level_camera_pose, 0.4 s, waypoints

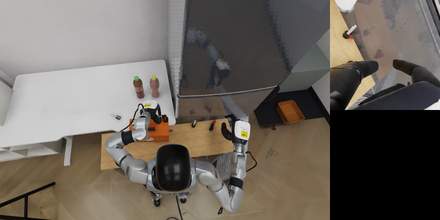R 326 900 404, -40 52 76, 33 -69 65, 25, tips -19 102 187, -19 141 195, -18 101 111, -37 101 107, -57 105 101. L -35 949 455, 49 87 0, -6 3 100, 12, tips 9 106 187, 11 134 191, 12 102 112, 31 108 109, 50 113 101. Camera 1120, -1 89 46, 100 1 0
R582725351460552576533431565025t500500500i500500500m500500500r500500500l500500500 L491737364549587500494503600012t500500500i500500500m500500500r500500500l500500500

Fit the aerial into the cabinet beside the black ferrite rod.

R582725351460552576533431565028 L491740364550587497493507599000
